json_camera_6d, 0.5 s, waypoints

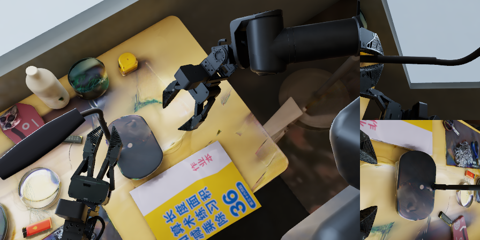R -24 -3 933, -56 58 59, -56 -79 26, 71. L -159 18 763, 20 -93 32, 98 21 -1, 15. Camera 954, 0 -31 -95
{"right": {"position": [-0.024, -0.003, 0.933], "rotation": [-0.619, 0.186, -0.763, -0.556, -0.790, 0.258], "gripper": 0.071}, "left": {"position": [-0.159, 0.018, 0.763], "rotation": [0.059, -0.313, -0.948, 0.978, 0.209, -0.009], "gripper": 0.015}}

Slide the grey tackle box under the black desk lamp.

{"right": {"position": [-0.024, -0.003, 0.933], "rotation": [-0.619, 0.187, -0.763, -0.556, -0.791, 0.257], "gripper": 0.072}, "left": {"position": [-0.158, 0.019, 0.767], "rotation": [0.063, -0.305, -0.950, 0.977, 0.213, -0.004], "gripper": 0.043}}
